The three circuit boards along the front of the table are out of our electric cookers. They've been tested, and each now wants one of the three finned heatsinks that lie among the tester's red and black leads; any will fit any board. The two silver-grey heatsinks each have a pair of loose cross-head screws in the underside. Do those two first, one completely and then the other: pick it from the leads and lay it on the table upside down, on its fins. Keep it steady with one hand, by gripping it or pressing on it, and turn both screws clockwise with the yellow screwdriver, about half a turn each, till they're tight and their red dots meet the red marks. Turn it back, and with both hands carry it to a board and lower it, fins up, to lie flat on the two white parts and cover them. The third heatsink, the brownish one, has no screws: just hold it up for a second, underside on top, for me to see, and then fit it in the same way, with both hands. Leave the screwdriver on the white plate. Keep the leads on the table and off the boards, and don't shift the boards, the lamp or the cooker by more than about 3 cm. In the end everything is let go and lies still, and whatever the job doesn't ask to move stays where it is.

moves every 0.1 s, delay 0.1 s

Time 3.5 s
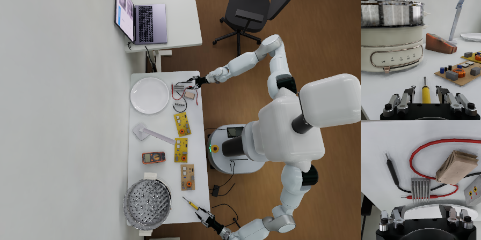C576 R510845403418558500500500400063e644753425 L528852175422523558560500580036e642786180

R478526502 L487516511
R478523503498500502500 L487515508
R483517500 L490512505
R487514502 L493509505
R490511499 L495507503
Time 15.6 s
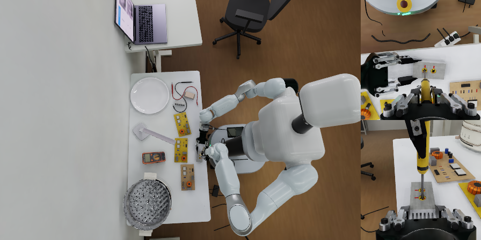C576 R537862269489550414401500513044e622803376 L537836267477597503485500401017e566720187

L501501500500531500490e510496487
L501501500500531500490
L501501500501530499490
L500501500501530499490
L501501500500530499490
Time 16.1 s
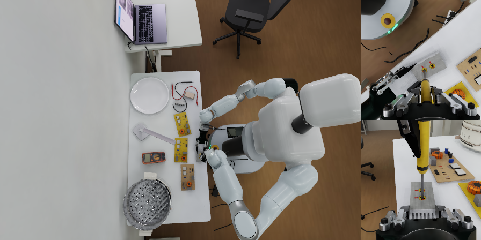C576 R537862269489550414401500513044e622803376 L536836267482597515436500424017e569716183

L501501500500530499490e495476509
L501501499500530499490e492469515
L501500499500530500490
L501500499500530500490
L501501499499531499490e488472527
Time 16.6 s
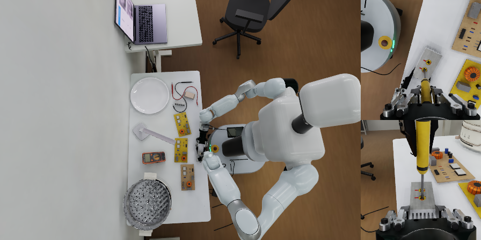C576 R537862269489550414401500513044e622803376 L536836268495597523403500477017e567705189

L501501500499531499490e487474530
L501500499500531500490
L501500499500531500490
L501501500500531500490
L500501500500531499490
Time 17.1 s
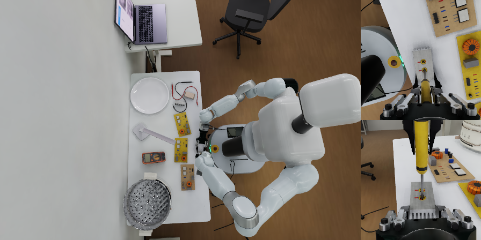C576 R537862269489550414401500513044e622803376 L536836268508597521407500537017e562696201

L500500500499531499490
L501500500499531500490
L501501500500531500490e494504512
L501501500500531500490e494505511
L500500500500531499490
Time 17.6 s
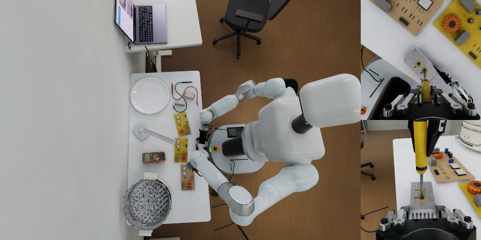C576 R537862269489550414401500513044e622803376 L537836268518597513444500583017e559695209

L500500501500511499490
L501501501500491500490
L501496500500492500490
L501492500
L501491500500490500490
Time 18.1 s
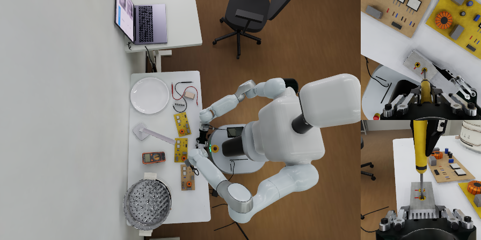C576 R537862269489550414401500513044e622803376 L537835268520597511447501585017e559695209

L500492502501481500490
L500495501501471500490
L499497501501462501490
L501499500501460501490
L503498501501461500490
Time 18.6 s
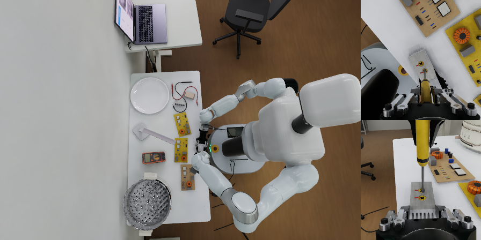C576 R537862269489550414401500513044e622803376 L535834266509598520409500541017e563696200

L504498501501461499490
L503499501501461500490e515521468
L503499502501461500490e514523470
L504499503501461500490
L503498502501461500490
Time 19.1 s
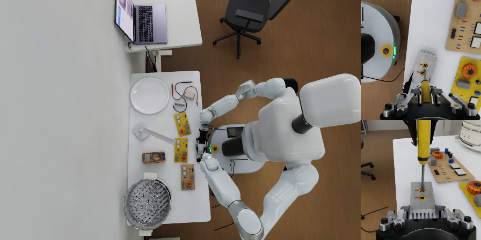C576 R537862269489550414401500513044e622803376 L535834264492598520406499466017e569704186

L504498502502461500490
L503498502501461500490e499507499
L502499503501461500490e493500508
L500498499499461501490
L502499499500461500490
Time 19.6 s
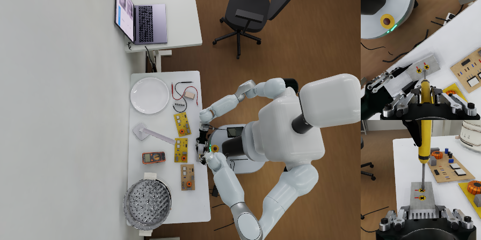C576 R537862269489550414401500513044e622803376 L536834262479597509457500410017e570713183

L502499502501462500490
L500499501500461500490e494524505
L501499502500461500490e493527506
L500499503501460500490
L500499501501460500490
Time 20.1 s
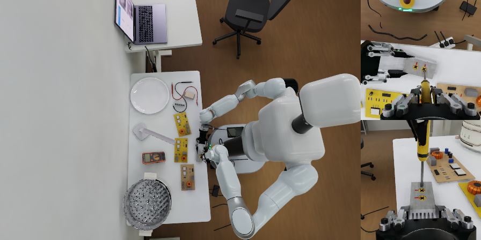C576 R537862269489550414401500513044e622803376 L537834261478597494523500403017e567721186

L498499501501460501490
L499499501501478500490
L499499503500495500490
hold
hold
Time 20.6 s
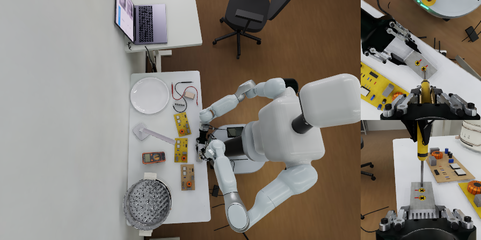C576 R537862269489550414401500513044e622803376 L537834262482597486561500421017e564727190

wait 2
L501500500
L503501500499500502490
L503503500
L504505501
L501505500
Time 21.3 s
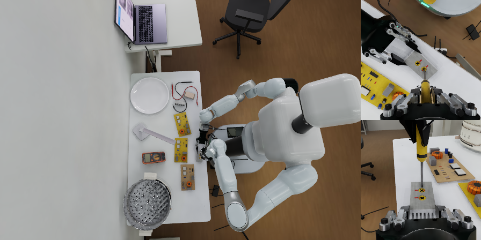C576 R537862269489550414401500513044e622803376 L537834262480597485562501421017e564727191

L500505500e498496503
L501504500e498495503
hold
L499501500
L499501501
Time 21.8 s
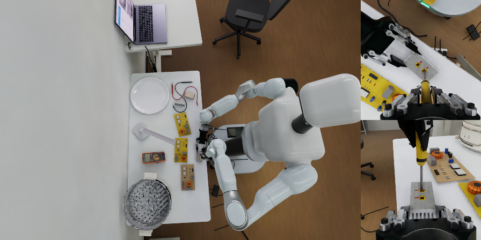C576 R537862269489550414401500513044e622803376 L538836262480597485561501421017e563726192

L499501499
L498501498
L499502499
L500502500
hold
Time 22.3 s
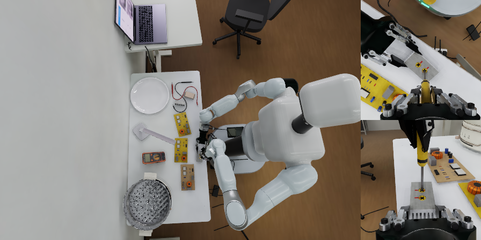C576 R537862269489550414401500513044e622803376 L537836262480597485561501421017e563726191

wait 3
L501501500500514500490
L501500499500528501490
L501500499500532501490
L501500499500531500490
L500500498500531500490
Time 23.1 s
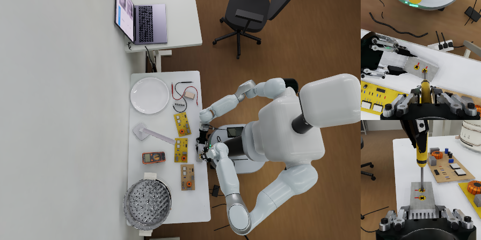C576 R537862269489550414401500513044e622803376 L537836262475597493527500404017e565722188

L500500498501531500490e513492483
L500500498501531500490e514494483
L500500499500531500490
L500500499500531500490
L500500499501530500490
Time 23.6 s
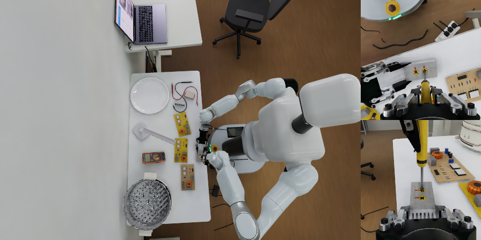C576 R537862269489550414401500513044e622803376 L537836261476597509467500406017e571716181

L499500499501530500490
L499500499500530500490
L499500499500530500490
L499500499500530499490
L499500499500530499490e492473515
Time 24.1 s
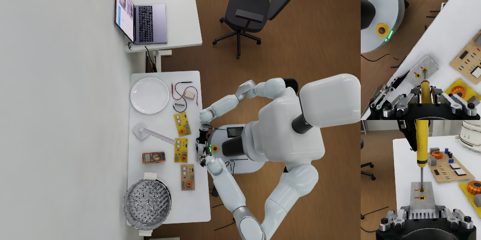C576 R537862269489550414401500513044e622803376 L536836261485597521420500440017e574710179

L499500499500531500490e488469522
L500500498500531500490
L500500498500530500490
L499500499500531500490
L499500499499531499490
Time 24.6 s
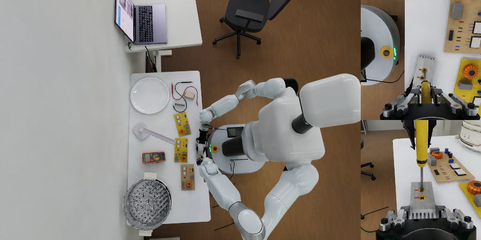C576 R537862269489550414401500513044e622803376 L535836261500596526400500502017e568699189

L499500500499530499490
L499500500500531500490
L499500500500531500490
L499500500500530500490
L499500500500531500490
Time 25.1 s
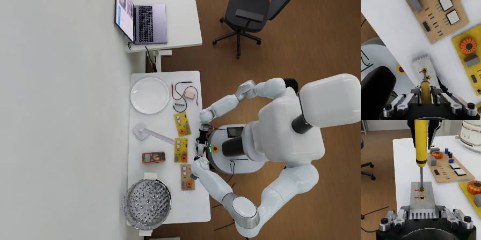C576 R537862269489550414401500513044e622803376 L535836262515597521418500557017e562696201

L499500500500531500490
L499500501499531500490e491503518
L499500501499531500490
L499500501500511500490
L500500500500491500490
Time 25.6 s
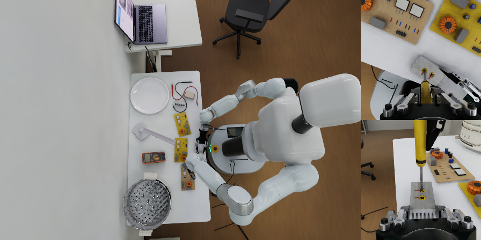C576 R537862269489550414401500513044e622803376 L535836263523597511454500589017e559695209

L500495500500491500490
L500490500
L500486500e504487503
L500485501e504486503
L500491501
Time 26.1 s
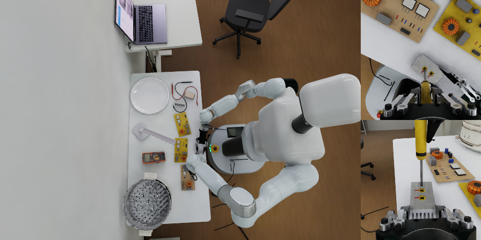C576 R537862269489550414401500513044e622803376 L535832262522597513447500585017e560693208

L501497501
L502500501
hold
hold
hold
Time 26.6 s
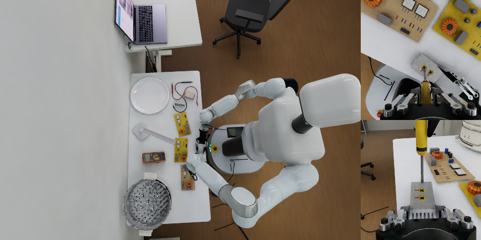C576 R537862269489550414401500513044e622803376 L535831262522597513447500585017e562691206

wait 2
L501496476
L502491452
L501491448501496500490
L502493459503494500490
L501496476506489499490
L500498487508485499490
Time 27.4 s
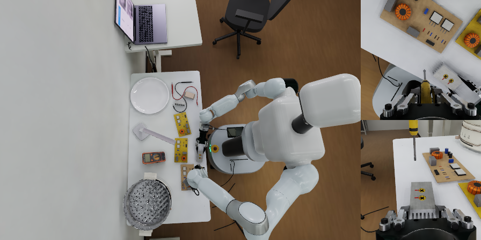C576 R537862269489550414401500513044e622803376 L536828243522596518442498582017e569689194

R501492503 L499499495509483500490e516504477
R502483506 L500500497510481499490e517505477
R501475509500499502490 L500501498510481499490
R499469508499498504490 L499501497509481499490
R498469512499496507490 L501501499509482498490
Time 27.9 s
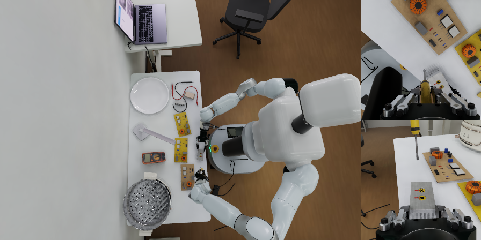C576 R538858272489552415401500513044e624802379 L535827241514591540419487557017e578692181

R498471516499494510490 L501501499510482499490
R496473520500493512490 L501502498510481499490e527517471
R496474522501493514490 L502502498509481498490e528518473
R494476518502492517490 L500500501510481499490
R495477512503491519490 L499499501510481499490
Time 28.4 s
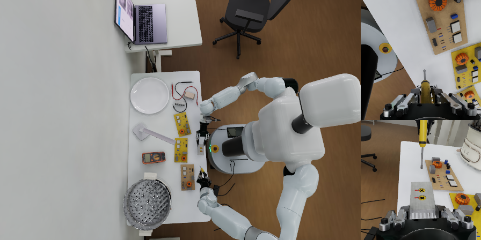C576 R537848282489551415402482502044e624797388 L535827240499582557405482524017e590699169

R493479502505491522490 L501500499510482499490
R492480494506490525490 L501501499510482499490
R495482489505488526490 L502502499509481497490
R495484490505488526490 L502502499508482496490
R498486492504487525490 L502501500508483495490
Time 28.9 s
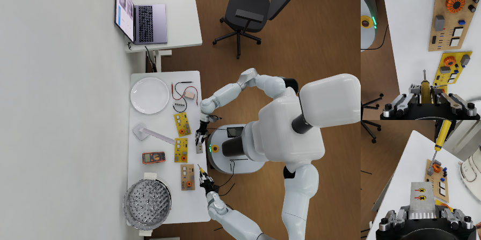C576 R532843284480556419422441479044e622794394 L535827240478570568403485484017e603706160

R500486493502486526490 L501501501507482493490e520513491
R499489496502486526490 L501501501506483491490
R501491496502486524490 L500498504506484490490
R502491496502486524490 L499498503506484489490
R500491497502486525490e491489513 L499499504506484488490
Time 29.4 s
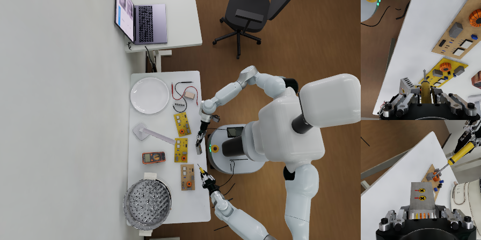C576 R531840282475551417459417462044e622791397 L535827240469567567410503456017e610710157

R501492497502486525490e487485516 L499500503505484488490
R501494499504486525490 L499499503505485489490
R500493499504486524490 L500499503505485489490
R500491497503486524490e482484513 L499499503505484488490
R500490497501486524490e479481515 L500498504505484488490
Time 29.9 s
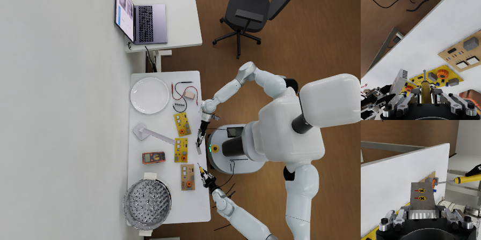C576 R530838281474543414515413452044e617786402 L535827241464569563434529431017e613711156

R501491499502485525490 L500498504505485488490e508508497
R501491500500486524490 L500499504506485488490e508508497
R503488498498486523490 L498499503506484489490
R504489498497485523490 L500500503505485489490
R505486498495484523490 L500499504505485488490
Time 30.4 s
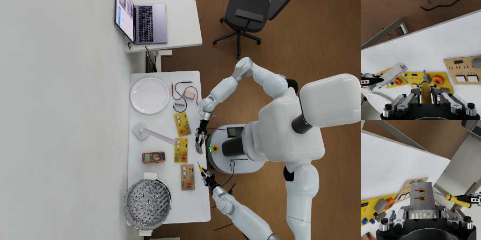C576 R531834281481532407563432464044e610781406 L535827243462571559465548420017e615714155

R505486498494485523490 L500498504505485488490
R505486498494485522490 L500498504505485488490
R506486496494484522490 L500499504505485488490
R504484495493485523490 L500499503505485489490
R504484495493485522490 L500499503505485489490e502505499
